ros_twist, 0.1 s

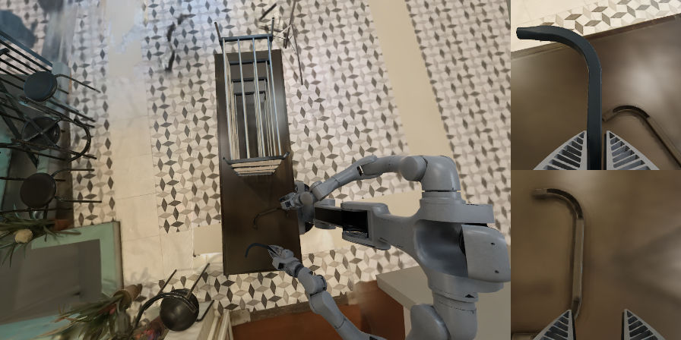R 385 -74 141, 35 16 -92, 36 -93 -2, 41. L 470 180 281, 49 -18 -85, -25 -97 7, 13. Camera 567 -132 1399, 0 -13 -99, -100 -2 0

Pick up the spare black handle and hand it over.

right_twist: {linear: {x: 0.038, y: 0.067, z: -0.122}, angular: {x: -0.16, y: 0.17, z: -0.10}}
right_gripper: {position: 0.042}
left_twist: {linear: {x: -0.011, y: 0.022, z: -0.066}, angular: {x: 0.12, y: 0.00, z: 0.00}}
left_gripper: {position: 0.000}
